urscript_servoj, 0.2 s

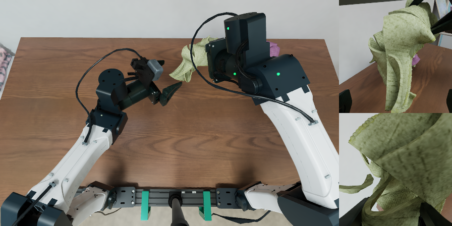R joints 25 91 103 -54 5 93, 400 -85 349, 70 22 -68, -64 -23 -73, 44. L joints -19 77 49 21 37 3, 363 29 305, 57 -81 -11, -82 -57 2, 92. Camera 65 34 792, 34 -1 -94, 1 -100 1
servoj([0.4280, 1.5877, 1.7987, -0.9505, 0.0838, 1.6194]) # right
rq_move(131) # right
servoj([-0.3314, 1.3475, 0.8562, 0.3591, 0.6502, 0.0572]) # left
rq_move(0) # left

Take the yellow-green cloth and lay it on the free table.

rq_move(255) # right
servoj([-0.3988, 1.4580, 0.9431, 0.3958, 0.5717, 0.0404]) # left
